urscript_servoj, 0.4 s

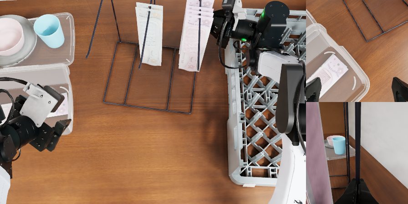R joints -4 136 85 50 -73 -3, 543 -125 172, 35 93 0, 93 -35 3, 4. L joints 16 65 47 -38 30 45, 295 239 179, 58 -37 -72, -61 -79 -9, 76. Camera 32 25 892, 36 -2 -93, -5 -100 0
servoj([-0.0687, 2.3679, 1.4792, 0.8685, -1.2777, -0.0540]) # right
rq_move(244) # right
servoj([0.2718, 1.1344, 0.8150, -0.6644, 0.5155, 0.7915]) # left
rq_move(51) # left

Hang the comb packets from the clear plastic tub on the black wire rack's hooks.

rq_move(255) # right
servoj([0.4162, 1.3918, 1.1520, -0.9906, 0.5050, 1.2988]) # left
